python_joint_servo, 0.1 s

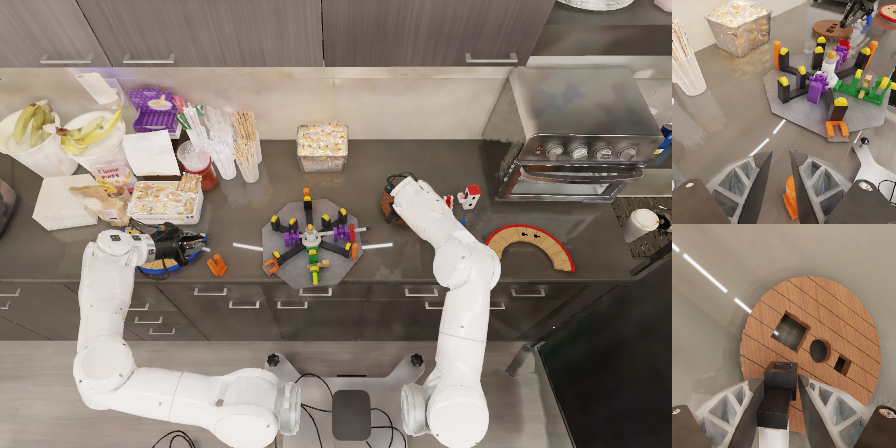R joints -156 80 114 -59 115 36 13, 647 -178 60, 42 -2 -91, 60 -75 29, 22. L joints 118 15 -102 -71 -73 4 -65, 470 423 175, 50 -61 -62, -78 -62 -2, 14. Camera -111 26 1234, 51 1 -86, 1 -100 -1
right.servo_j([-2.715, 1.392, 1.986, -1.028, 2.012, 0.631, 0.233])
right.gripper.move(0.022)
left.servo_j([2.053, 0.254, -1.772, -1.236, -1.276, 0.068, -1.141])
left.gripper.move(0.014)

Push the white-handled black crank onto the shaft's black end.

right.servo_j([-2.691, 1.410, 1.941, -1.032, 1.867, 0.586, 0.396])
right.gripper.move(0.000)
